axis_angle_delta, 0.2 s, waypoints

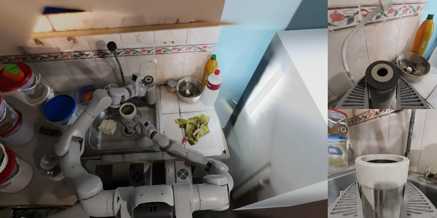R 589 172 61, 73 66 -17, 67 -74 1, 106. L 701 19 249, 68 -47 -57, -57 -82 -1, 68. Camera -94 -47 1230, 52 -1 -85, -6 -100 -2

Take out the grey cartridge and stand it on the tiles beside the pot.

right position: 0.1 -0.1 -0.1; rotation: 0.01 0.79 -0.62 0.6; gripper: 12.0
left position: -0.4 -1.8 0.0; rotation: -0.72 -0.04 -0.69 0.5; gripper: 5.2
